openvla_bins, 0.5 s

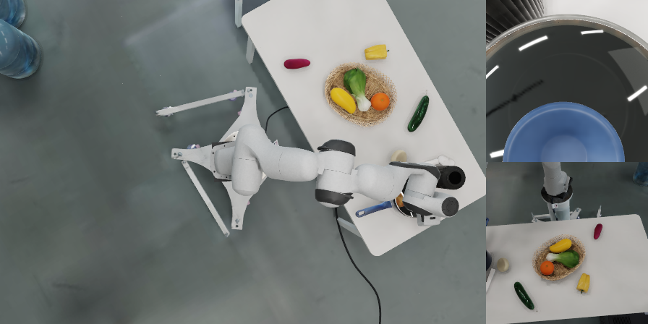R 704 151 1883, -4 -1 100, 4 100 1, 78. Camera 2008, 2 0 -100

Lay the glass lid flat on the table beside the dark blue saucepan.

128 127 134 127 127 128 255
